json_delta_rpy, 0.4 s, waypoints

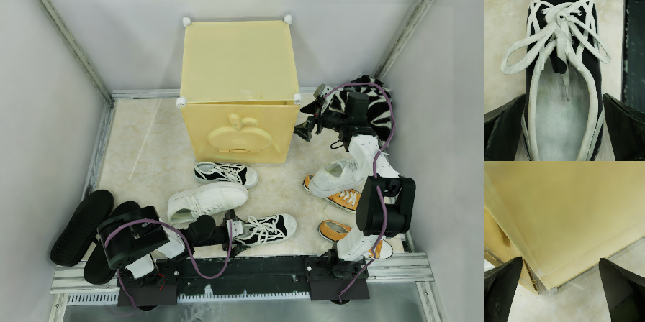R 447 -202 229, 49 84 -21, 86 -51 -1, 86. L 116 -15 29, 16 -93 -33, -99 -17 -1, 79. Camera -113 4 996, 47 -1 -88, -3 -100 0

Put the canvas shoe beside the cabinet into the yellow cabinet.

{"right": {"position": {"x": -1.9, "y": -1.1, "z": -2.9}, "rotation": {"roll": 0.1, "pitch": 0.4, "yaw": -0.3}}, "left": {"position": {"x": 11.0, "y": 2.9, "z": 62.5}, "rotation": {"roll": -4.8, "pitch": 0.0, "yaw": 0.9}, "grip": 0.45}}
